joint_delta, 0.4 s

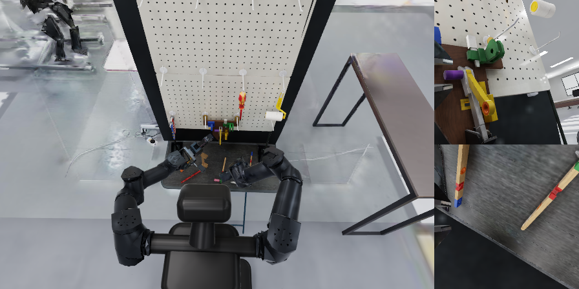R joints -85 -20 135 -94 -26 59 -7, 560 -176 135, 73 -8 -68, 63 48 61, 22. L joints -55 25 -88 -56 -39 0 44, 617 12 289, 62 -74 24, 35 -1 -93, 23. Camera -149 -43 1369, 55 1 -83, 3 -100 1

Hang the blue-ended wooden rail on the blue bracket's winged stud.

R490552628538609466560501 L500500500500500500500499
